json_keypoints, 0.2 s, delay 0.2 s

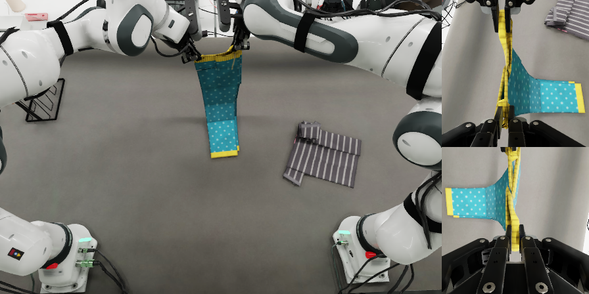R 572 -77 379, 12 22 -97, 99 8 14, 12. L 555 49 357, 16 -44 -89, -98 -12 -12, 12. Camera -66 -7 1043, 39 -2 -92, -3 -100 1
{"right": {"points": [557.5, -103.1, 495.2, 556.1, -78.2, 376.7, 587.6, -75.7, 381.2]}, "left": {"points": [535.4, 100.9, 462.9, 539.6, 46.8, 354.8, 570.7, 50.6, 358.7]}}

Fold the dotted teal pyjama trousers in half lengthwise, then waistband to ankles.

{"right": {"points": [603.8, -104.6, 452.1, 607.3, -70.5, 336.6, 627.3, -68.7, 339.5]}, "left": {"points": [577.6, 93.8, 424.6, 588.0, 45.0, 315.1, 607.8, 46.9, 317.9]}}
